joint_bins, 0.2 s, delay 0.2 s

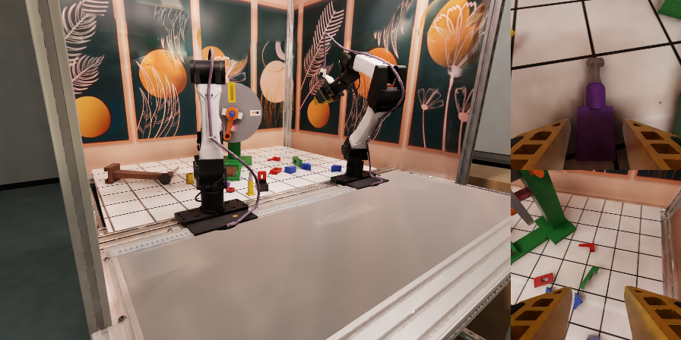R joints -26 48 66 -64 -31 -28, 223 -323 293, 76 19 -62, 24 -97 0, 46. L joints -26 99 35 17 -11 -12, 362 166 15, 68 -12 -72, -17 -99 0, 45. Camera -667 608 328, 80 -54 -26, -55 -83 0

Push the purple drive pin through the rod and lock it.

128 128 128 128 128 128 127 128 128 128 128 128 128 124
